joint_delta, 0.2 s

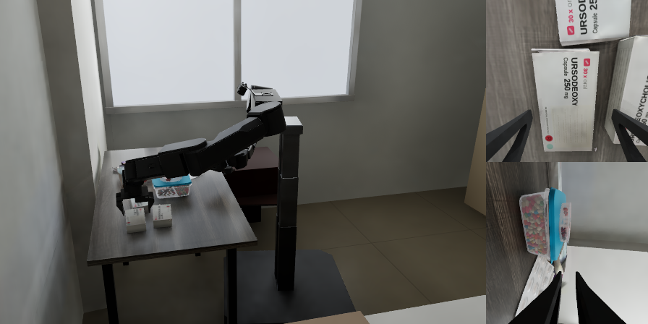R joints -10 36 77 -129 69 10 67, 378 -59 103, 97 24 -8, 7 6 100, 16. L joints 75 -42 -89 54 59 -61 -49, 637 311 58, 4 -18 -98, -97 -23 0, 93. Torso joints 100. Base. Camera 288 1880 829, -4 -94 -34, -100 4 0

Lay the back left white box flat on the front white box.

R500500500500500500500501 L493504503491480500519501 B500500500
